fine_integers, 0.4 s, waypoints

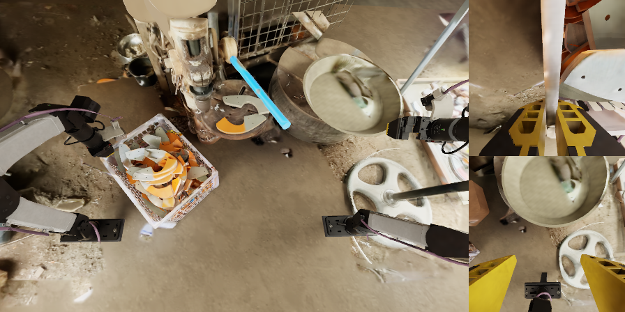R 275 -546 450, 47 0 -88, -2 -100 -1, 94. L 291 465 221, -4 0 -100, -75 -66 3, 9. Camera 8 13 927, 35 -6 -93, -2 -100 6
27489,-54623,44975,-30435,388,-7625,9435,29091,46533,22067,28474,-12773,-601,870

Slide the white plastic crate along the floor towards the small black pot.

27489,-54617,44983,-30433,387,-7630,9440,30345,48001,25252,28014,-11482,-1949,0
